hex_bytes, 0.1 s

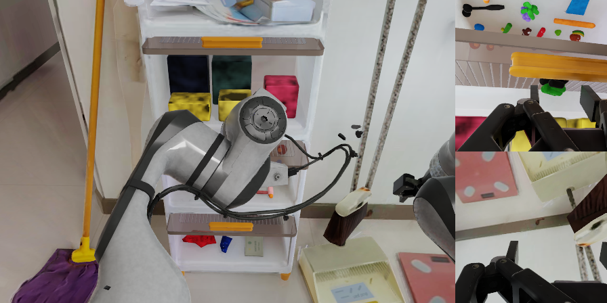R 426 540 595, 14 87 48, -96 0 27, 89. L 11 458 707, -11 62 78, -99 0 -15, 51. Camera 947, 0 56 83, 100 0 0

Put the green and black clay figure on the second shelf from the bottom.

80080080080080080000081680281C7EE7F47EE6AF
